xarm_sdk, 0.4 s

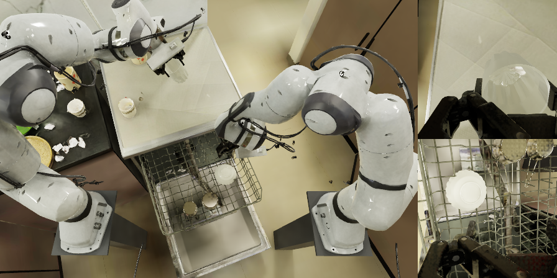R 264 -73 -94, -18 31 -93, -27 90 35, 88. L 518 149 193, 4 -35 -94, -52 79 -32, 71. Camera -191 17 1051, 42 0 -91, 0 -100 0
right.set_servo_cartesian([264.5, -73.5, -94.2, 159.6, -4.5, -161.4])
right.set_gripper_position(850)
left.set_servo_cartesian([518.0, 149.0, 193.0, -161.3, -8.4, -149.3])
left.set_gripper_position(691)

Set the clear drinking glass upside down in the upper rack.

right.set_servo_cartesian([297.8, -66.9, 9.9, 139.9, -8.7, -168.6])
left.set_servo_cartesian([481.5, 127.1, 194.7, -140.5, -16.5, -152.0])
left.set_gripper_position(302)
